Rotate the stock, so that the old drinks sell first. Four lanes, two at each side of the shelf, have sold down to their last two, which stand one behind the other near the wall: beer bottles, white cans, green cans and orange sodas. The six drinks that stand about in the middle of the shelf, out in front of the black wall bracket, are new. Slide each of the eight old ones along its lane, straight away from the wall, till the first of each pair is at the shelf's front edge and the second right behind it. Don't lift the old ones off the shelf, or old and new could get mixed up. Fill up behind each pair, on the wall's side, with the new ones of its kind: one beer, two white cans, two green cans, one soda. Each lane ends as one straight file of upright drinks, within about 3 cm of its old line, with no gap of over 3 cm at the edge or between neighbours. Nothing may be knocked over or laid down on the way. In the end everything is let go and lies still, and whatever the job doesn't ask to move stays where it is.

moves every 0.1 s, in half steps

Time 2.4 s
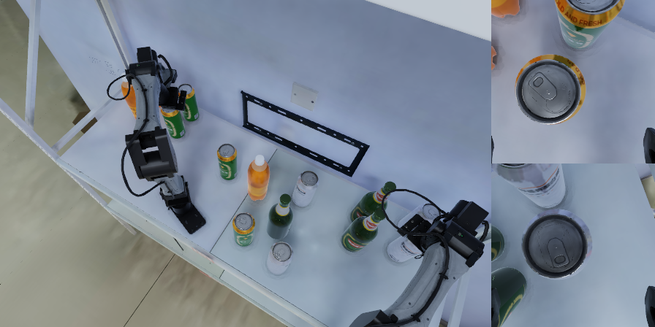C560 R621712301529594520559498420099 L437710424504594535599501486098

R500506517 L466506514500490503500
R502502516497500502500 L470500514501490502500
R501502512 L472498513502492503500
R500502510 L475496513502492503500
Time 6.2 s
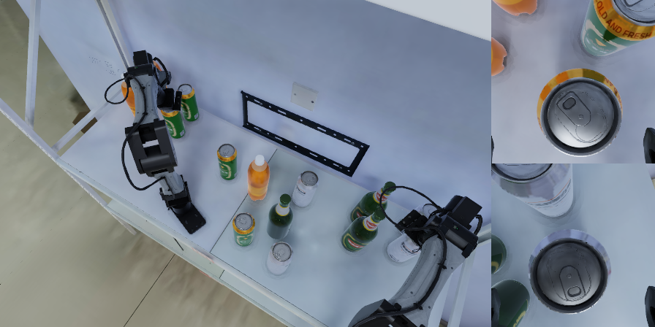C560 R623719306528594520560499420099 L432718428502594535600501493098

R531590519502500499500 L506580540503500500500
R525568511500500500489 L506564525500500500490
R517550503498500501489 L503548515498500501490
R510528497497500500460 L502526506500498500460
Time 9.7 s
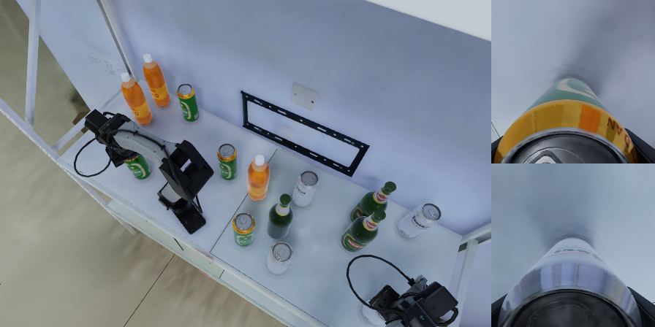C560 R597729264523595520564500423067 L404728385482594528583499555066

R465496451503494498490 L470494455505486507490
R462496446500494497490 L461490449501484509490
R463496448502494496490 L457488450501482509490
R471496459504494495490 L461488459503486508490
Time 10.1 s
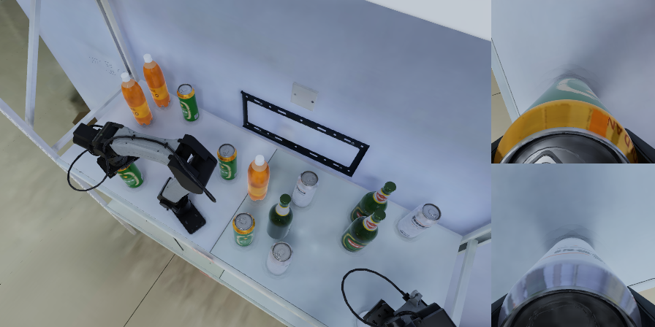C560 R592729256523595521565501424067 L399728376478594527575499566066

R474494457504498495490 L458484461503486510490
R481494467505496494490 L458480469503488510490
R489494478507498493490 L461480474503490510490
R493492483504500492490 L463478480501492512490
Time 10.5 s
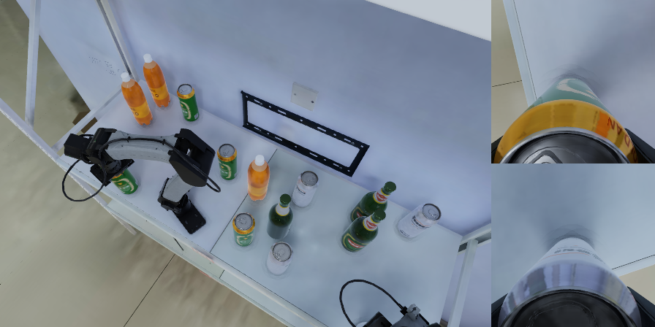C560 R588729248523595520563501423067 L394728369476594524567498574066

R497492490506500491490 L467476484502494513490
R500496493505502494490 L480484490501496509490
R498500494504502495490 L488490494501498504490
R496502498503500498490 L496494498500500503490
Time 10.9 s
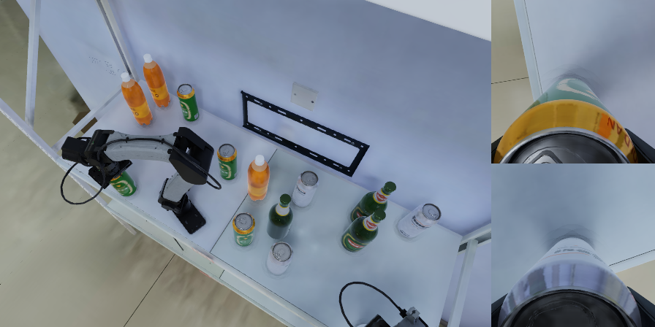C560 R588729247524595520563501422067 L393728368476594524565498576066

R492506496503500500490 L500498497500502500490
R489508495501500502490 L504502495498502497490
R485512493501500504490 L508506494497502495490
R481516491499500506490 L513510493497500492490
R479518491499500508490 L516514491496500491490
R479518491499500508490 L516514491496500491490
R479518491499500508490 L516512491496500491490
R479518491499500508490 L516512491496500491490
R479518491499500508490 L516512491496500491490
R481516491497500507490 L516512491496500491490
R485516493497500507490 L516512491496500491490
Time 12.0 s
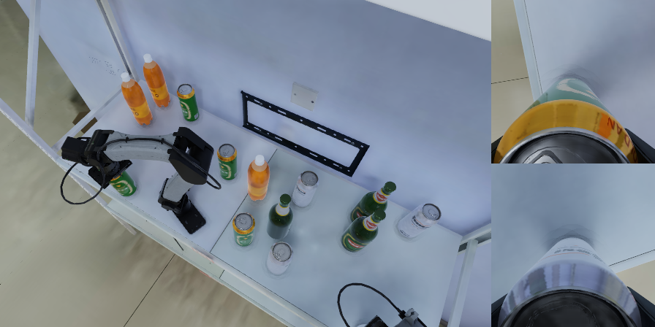C560 R587729247525594521563501422067 L393728368476594524565498576066

R487514495496502508490 L514512492496500491490
R487512495496502508490 L513512493497500492490
R488512494496502508490 L514512495497500492490
R488512494496502508490 L514512495497500492490
R488512494496502508490 L514512495497500492490
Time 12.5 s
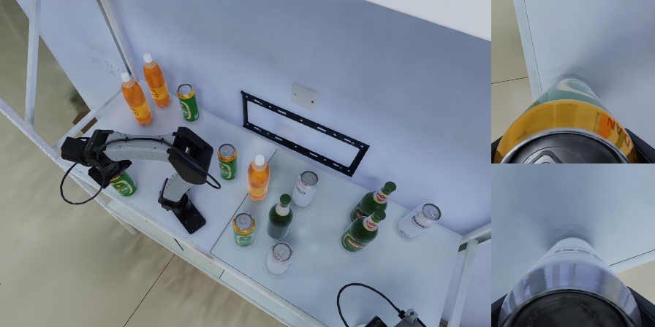C560 R587729247526594521563501422067 L393728368476594524565497576066

R501504494494502499526 L500504497497500502527
R514496495493504490526 L490494500495498511527
R518492497495504489523 L489490505498500514524
R525482504498504484500 L483484514504502517500
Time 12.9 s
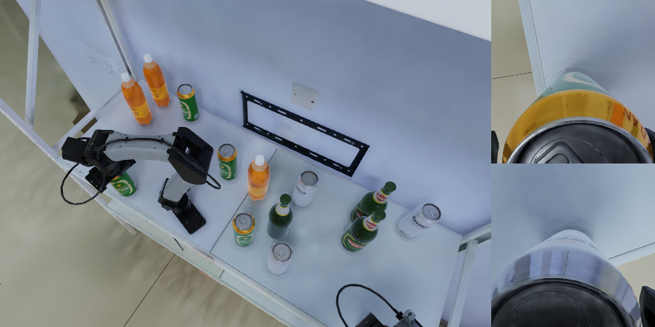C560 R586731245523596518562500422091 L393728366476595520564500576092

R534468513503504483500 L483470517507500513500
R540456518504506482500 L481460518507496510500
R558434532507506483500 L475438527509494509500
R576414544508506480500 L470420537509490509500
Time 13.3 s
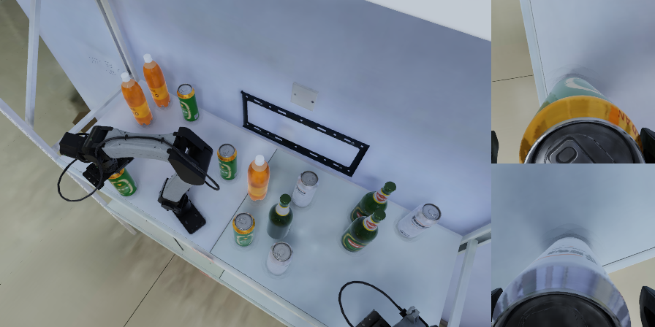C560 R589727248525595519562499422091 L392724368475594521564500577092

R584414555509506479500 L472420547510488510500
R581424558509506479500 L480428551509488509500
R577432560509506479500 L487436554509486509500
R568440550509506479500 L487448541507486507500
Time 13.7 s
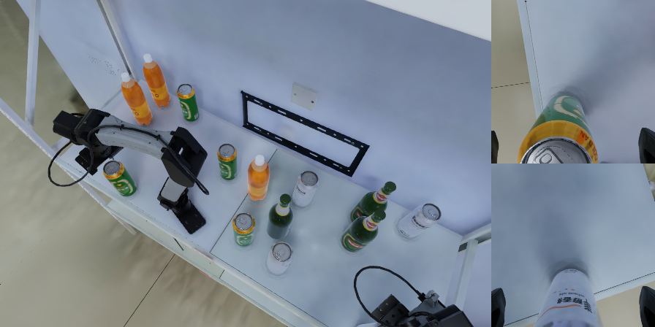C560 R598720256528594521563499422091 L389714376472593522563500578092

R569444559511506477500 L489452547509488509500
R569448566512506479500 L492452555510488510500
R575444581512504479500 L494448568509490513500
R568448567512504479500 L492454557509492513500
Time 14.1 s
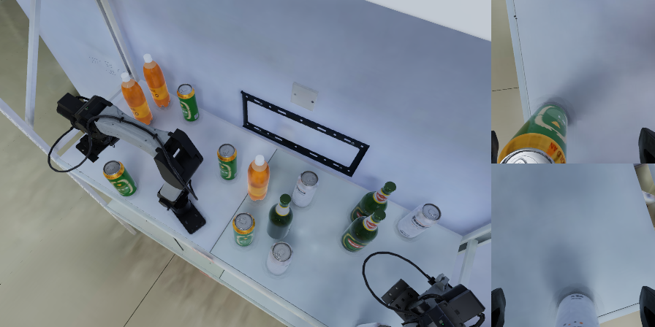C560 R604717263529593523563499423091 L390710383471593523562500579092

R563450571512504479500 L493454559511490512494
R561454575512504479500 L497454564511490512494
R567454590513502481500 L499448577512492513500
R570458598513500481500 L504446585514496512492
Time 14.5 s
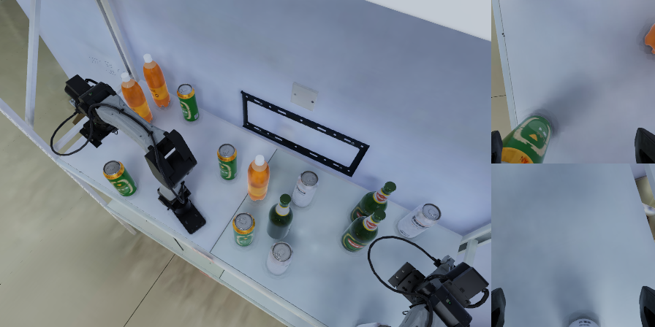C560 R611715275531592525565499424091 L392704394468591525563501578085

R570458598513502481500 L503448584513494511492
R564458597513500481500 L505450583513492511495
R563460598513502481505 L509452585513492511493
R563462598513502481505 L511452583513494511494
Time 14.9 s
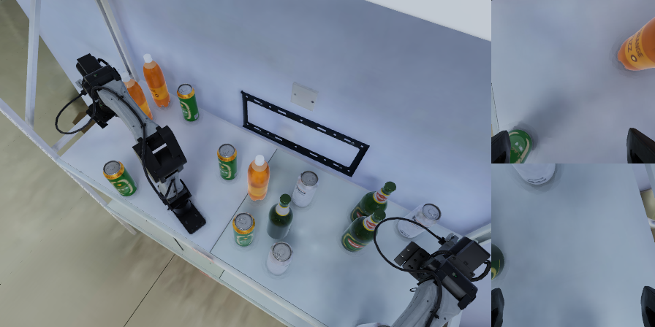C560 R618715288532591528567499426094 L394700407466590527564501577075

R561464596513502483500 L509452582511494509500
R561466599513500483500 L509454582511494509500
R561466599513500483500 L512456585511494509500
R556468595513500483500 L513458580510494507500
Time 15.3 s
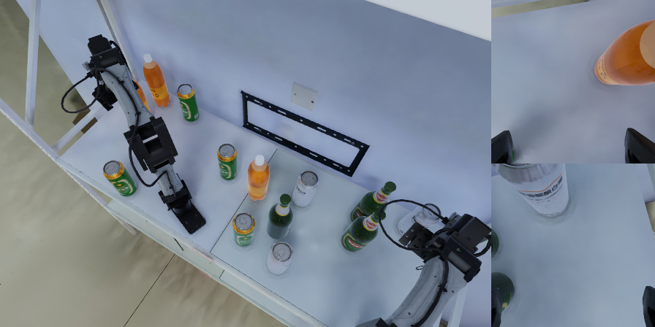C560 R625715301533590530569499428096 L397695420465589528565502576073

R551470592511500487500 L515458583510496507500
R546474588509502489500 L514458581513496508500
R540476580507502490500 L515460576512498506500
R532480568507502490500 L512464565512498506500
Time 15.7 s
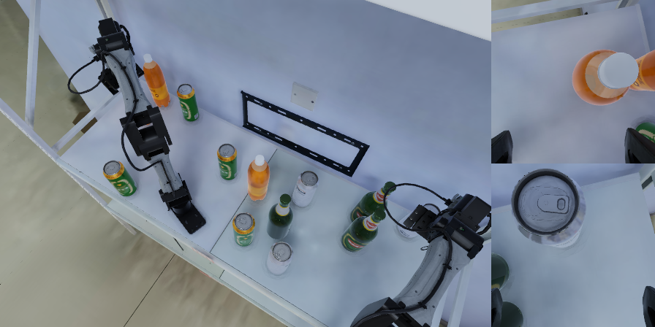C560 R630715313533589532571499429096 L400691433464588530567501574073

R529480558507502490500 L510466555512498506500
R529476551507502490500 L509470547510498507500
R527474545507502490500 L508472539509498506500
R522474541507502490500 L506474535511498505500
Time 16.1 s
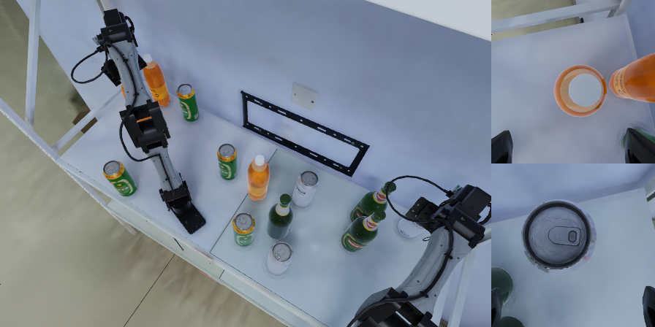C560 R633715318534588533572499430096 L402689439463587532568502574073

R518476536507502490500 L504478529511498505500
R517478534507502490500 L504478529511500505500
R511480526507502493500 L504484522508500504500
R506482518505502494500 L500488514506498505500
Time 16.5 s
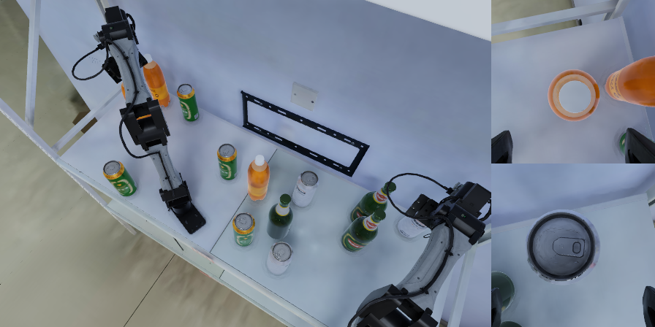C560 R634715320534588533572499431096 L402689441463587532568502573073

R500484514505500497500 L499496506503498505500
R500482514507500495500 L497496507503498505500
R503482515507500495500 L500496507
R504480517507502493500 L501492509505498504500
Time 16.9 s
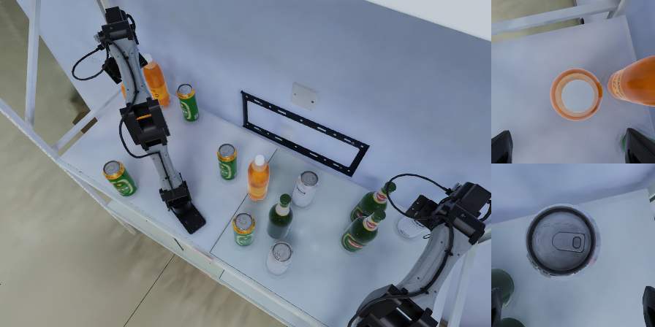C560 R634715319533589532572499431096 L402689440463588531568503574073

R506480518507502493500 L500492510505498504500
R507480517507502493500 L500492510505498504500
R506480518507502493500 L501492512505498504500
R507480517507502493500 L501492512507498503500
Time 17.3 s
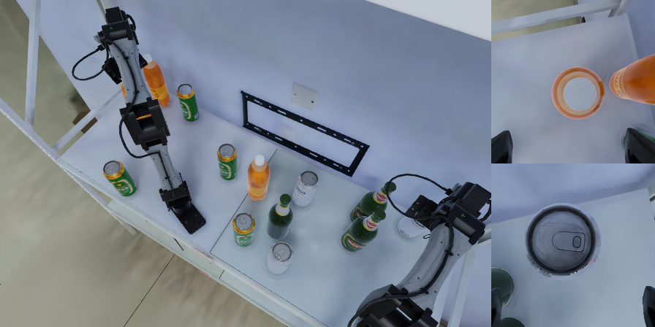C560 R633715319533589532572499431096 L402690440463588530568503574073

R507480517507502493500 L500490514508498504500
R506480518507502493500 L500490514508498504500
R506480518507502493500 L500490514508498504500
R507480517507502493500 L500490514508498504500
R507480517507502493500 L500490514508498504500
R506480518507502493500 L500490514508498504500
R506480518507502493500 L500490514507498503500
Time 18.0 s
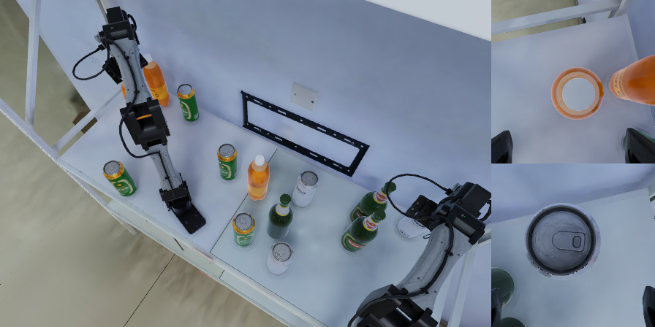C560 R633715319533589532572499431096 L402689440462587530567504574073

R506480518507502493500 L498492511507498503500
R507480517507502493500 L499494508
R507480517507502493500 L497494507
R507480517507502493500 L499494506
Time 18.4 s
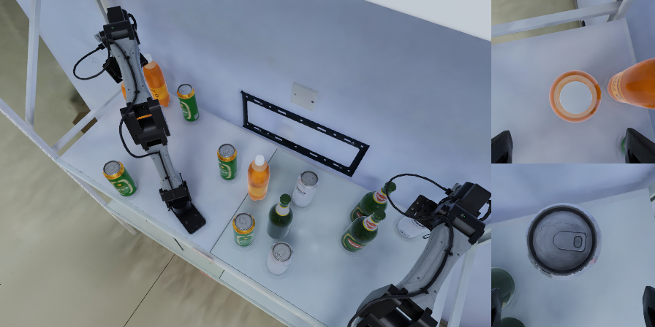C560 R633715319533589532572499431096 L402689441461587531567503574073

R507480517507502493500 L499496506
R507480517507500493500 L499496506
R507480517507500493500 L499496506
R507480517507502493500 L499496506
R507480517507502493500 L499496506
R507480517507502493500 L499496506
R507480517508502494500 L500496503
R507480517508502494500 L500496503
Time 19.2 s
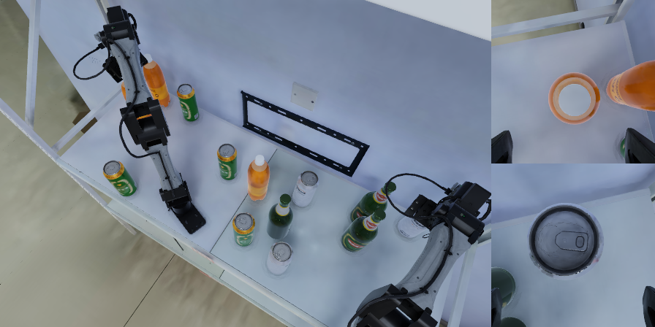C560 R633715320532589532572499431096 L402689442461586532567503574073

R509480516507500493500
R509480513507500493500
R509480513507500493500
R517480524510500490500 L497500512507502500500
R526480533513502488500 L491502526514504502500
R537504545512502489500 L481524536514506502500
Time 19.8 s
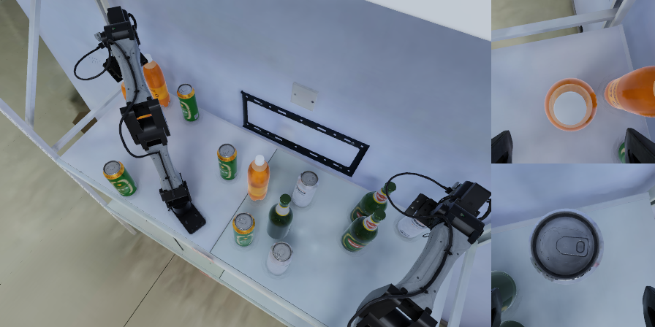C560 R634715320533588533572499431096 L401689443461586533567502574073

R546530553509502491500 L476540539514508502500
R544552552504500495500 L473548534510508500500
R537562545502500499500 L468552528507506500500
R528542536 L472538523504504499500
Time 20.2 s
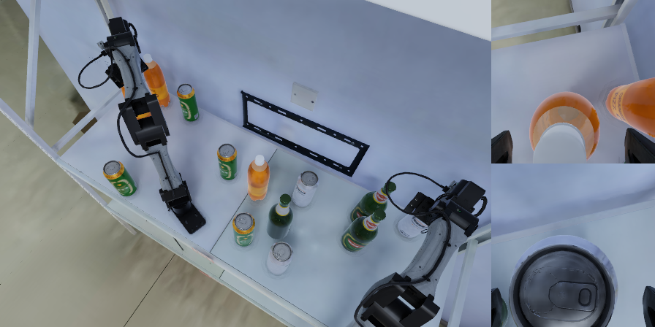C560 R638724325533589533572499430096 L398700448462586534568501574073

R525520531504500495492 L480534514502504499490
R524506530505500494492 L487534507498504497490
R520496525505500494460 L493530497495504496460
R514496520505500494460 L495524493494504495460
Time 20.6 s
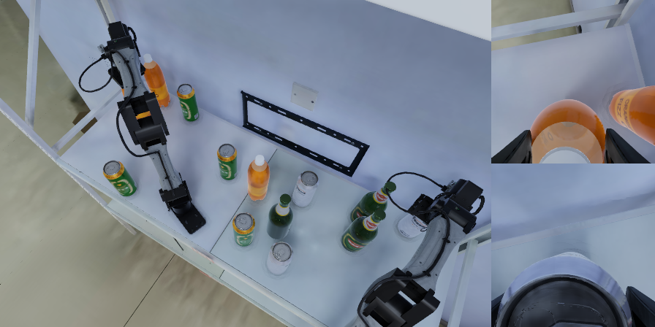C560 R640728328532589533572499431069 L396705449461586534567501574043

R509496516504500495460 L498514497495504496460
R511496512504502495460 L502514499497506495463
R513488515507502493460 L498504504500504497463
R516478518509502491460 L495494506504504499463
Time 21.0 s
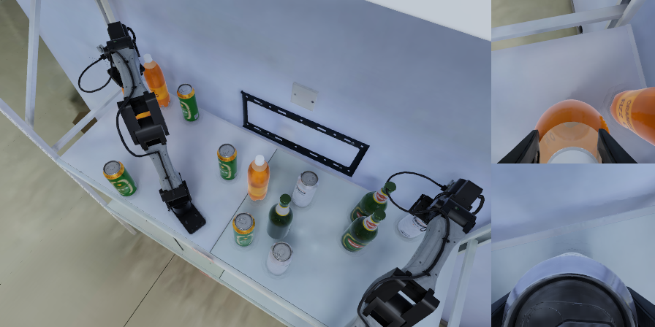C560 R640728328532589533572499431066 L396705448461586534567501574038

R519468523511502487490 L490480514511504505490
R523458525514500485490 L487464519516504508490
R517448517516500484490 L483450524523504511490
R511436509516500484490 L479436530527502513490
R506438501517498483490 L474426516527504517490
R501438492517496483490 L471414501528504519490
R493440473516494484490 L460414482527504520490
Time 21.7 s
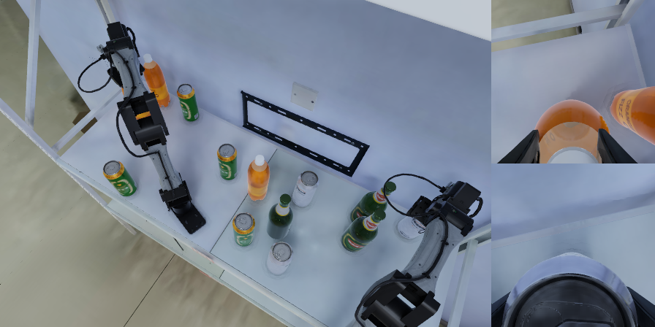C560 R639728326533588534572499431066 L395705448462586535568501573038

R488440462516492484490 L451416466527504520490
R476444453515490487490 L440420444524504523490
R476446446515492487490 L433422427519502523490
R490446463515494487490 L444424442517502524490
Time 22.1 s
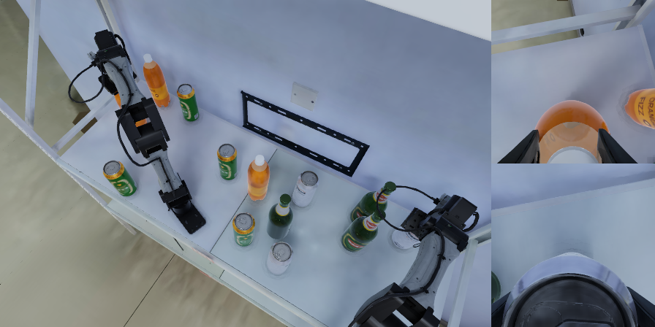C560 R632728317531588535575500433066 L389704439461585536567500574038

R489450461512494486490 L446424442517504524490
R485452459514492485490 L450424444519506523490
R486452463512494486490 L460424457519506523490
R481456452511494487490 L452424446517506524490
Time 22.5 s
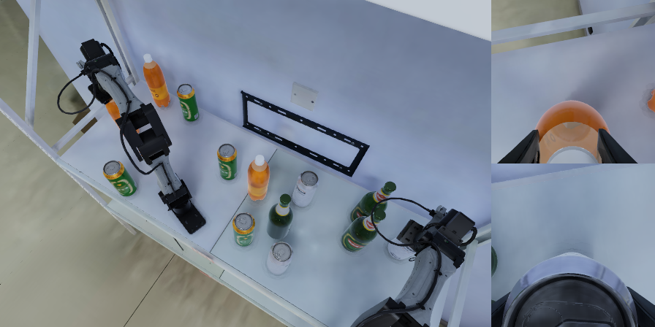C560 R627728309530588536576500435066 L384704430461585535567500574038

R479458451511494487490 L445424441516506526490
R484458460511494487490 L453424452517506524490
R479460451509494489490 L450424444517504527490
R477464450509494489490 L448424441517506527490
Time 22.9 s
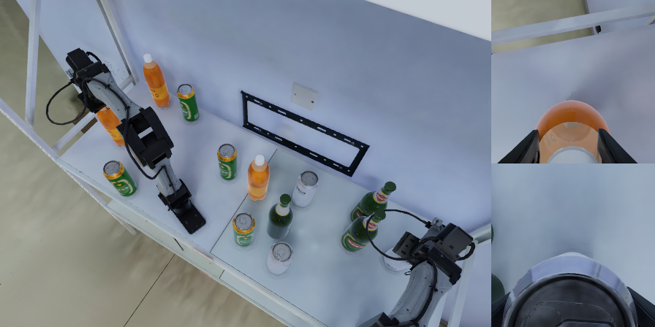C560 R622728301530588536577500437066 L378704421461585535567501574038

R484462460509494489490 L459424456517506527490
R478466452507494490490 L452424446515506528490
R477468450507492490490 L449424443514506530490
R481468460509492489490 L457424454515508528490
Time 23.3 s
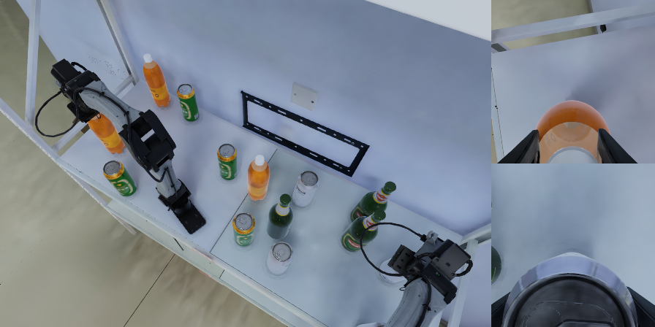C560 R617728293529589536578500438066 L373704413461585535567500575038

R473472453507492493490 L454426449514506530490
R471476452507492493490 L454426447512508531490
R471476457507492493490 L460426455514508530490
R463480448505492494490 L453426445511506529490
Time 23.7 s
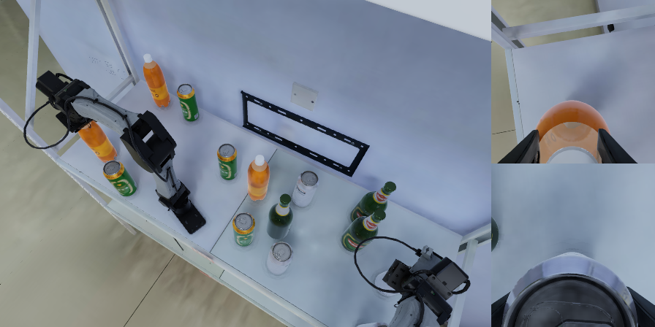C560 R611728284528589536579500439066 L367704404460585534566501576038

R460482445505490497490 L449426438509506530490
R469482456507490495490 L456426453511506529490
R467482450505492497490 L453424458511504529490
R464484450505490494490 L449422463511504529490
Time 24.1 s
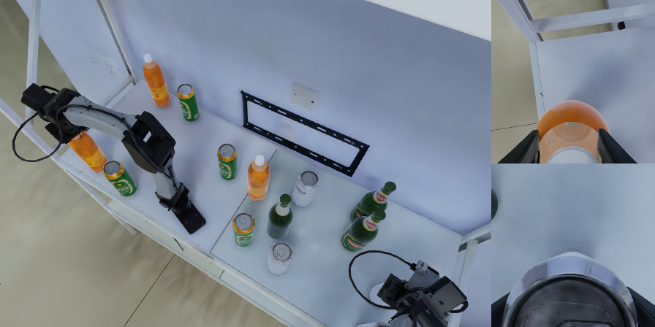C560 R605728274527589537581500441066 L362704392459585532563502577037

R466482446507492493490 L451422473513504528490
R468482449505494494490 L452422481511502529490
R482480468507496493490 L468438493511504522490
R494478485509496491490 L483452504510506515490
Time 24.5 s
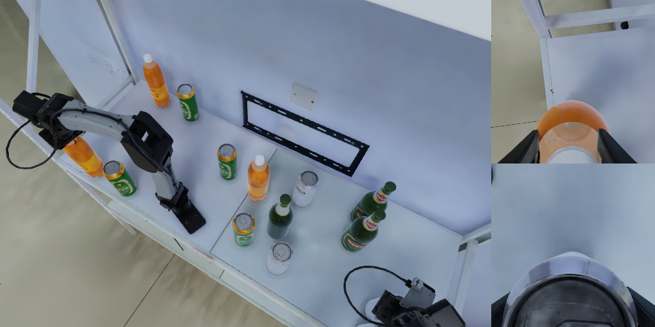C560 R600728265527589536580500440066 L359704388459586531562501579037

R498486497507496493490 L495470503506506508490
R499492498505498497490 L501484502504506502490
R498494501 L506492498502504499490
R496500498503498500490 L511500495501504494490
R492504496501500502490 L515506494499504491490
R489506495501500504490 L517512493497504490490
R488510494499500506490 L520516490498504487490
R487512492497500507490 L522522489497504485490
R483514490497500510490 L526526489494504482490
R482518488495500511490 L530532486493504480490
R482518488495500511490 L530532486495504479490
R482518488495500511490 L530532486495502479490
R482518488495500511490 L530532486495502479490
R483518490497500510490 L530532486495504479490
R486516490496500508490 L530532486493504480490
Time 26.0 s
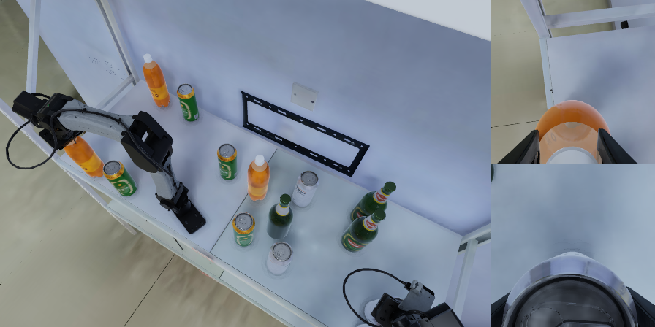C560 R599728264527589536580500441066 L359704388459586531562501579037

R484516492496500508490 L530532486493504480490
R484516492496500508490 L530532486495502479490
R484516492496500508490 L530532486495502479490
R484516492496500508490 L530532486495502479490
R484516492496500508490 L530532486495502479490
R484516492496500508490 L530532486493504480490
R484516492496500508490 L528530487494502482490
R486516490496500508490 L526530489494502482490
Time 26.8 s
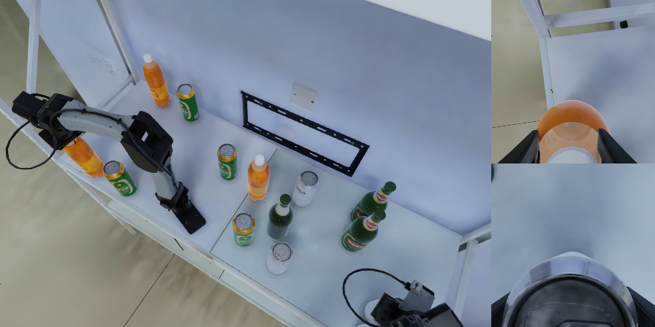C560 R599728264527589537580500441066 L359704388459586532562501578037

R486516490496500508490 L526530489494502482490
R502500499499500498526 L514510495499502491530
R516486506503500488526 L500488503502504503530
R521478509504500485523 L497480507505504507526
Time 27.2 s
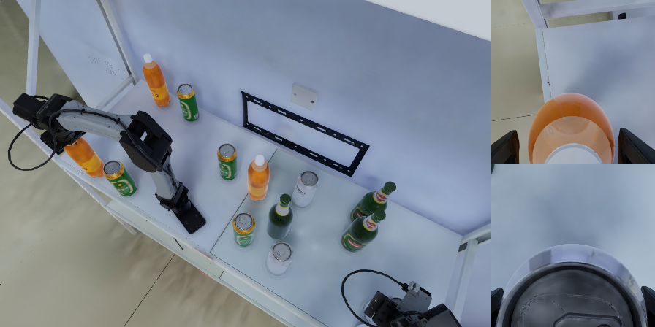C560 R597730263525590535580501441090 L361706387463588530562499578065

R534462517509498479500 L485460513509504516500
R532454521509496479500 L489454513508504514500
R529446523509492481500 L492448513508506511500
R526432533511488485500 L495426521510504510500
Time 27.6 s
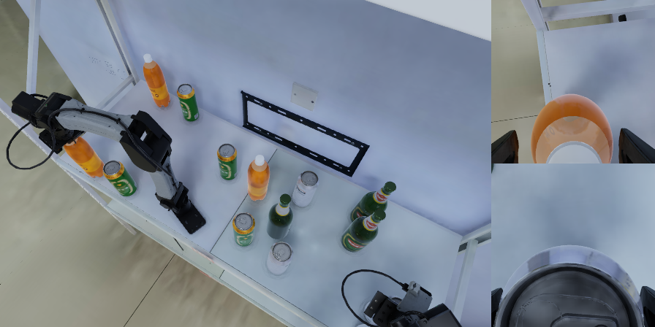C560 R598729263525590536581501441091 L360704387462587531562500578066

R525418539512484486500 L497412527510504507500
R523406553513480488500 L500404542510500510500
R517398562515476490500 L507404551509496513500
R512400568515476490500 L527418565510496515500
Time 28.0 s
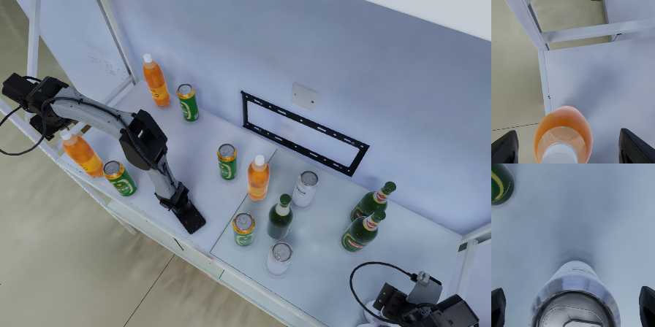C560 R601718269524589540585501447091 L360691393458585533563501578066

R504408568515478490500 L538428566512494513500
R498420566513480488500 L540434563513492515500
R493424566515480490495 L542438566514492517500
R493424569515482490495 L544440569517492520500
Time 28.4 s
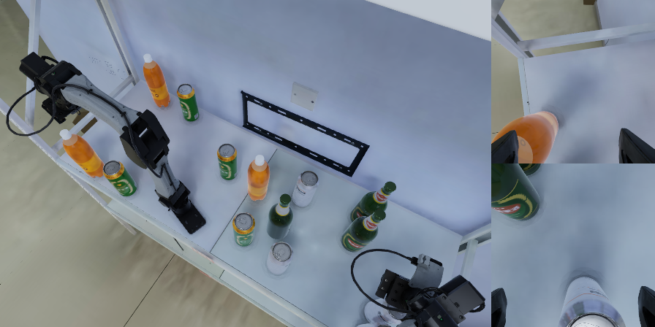C560 R599711276521587544590501456090 L366689403458584534564500577066

R494424571516484491500 L544444569520492520500
R492426572516484491490 L544448569520492520500
R490428571516484491490 L545456566520492518500
R488428573516482491495 L544460569519494516500
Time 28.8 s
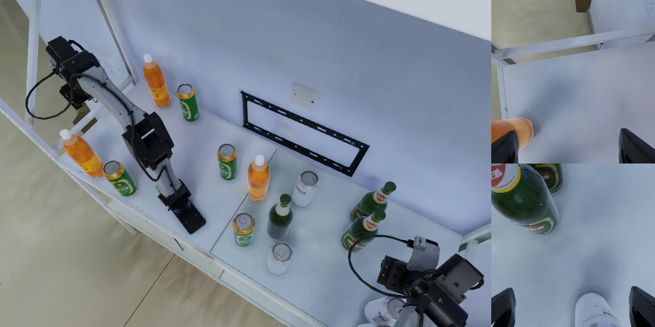C560 R597704285517586548594501465077 L376687415456582536565501576066

R494440556514488492500 L527460545518492514500
R492440555515488494500 L525460546518492512505
R489440557515488494500 L530464555518494512505
R484432568517484493500 L538466571518496512500
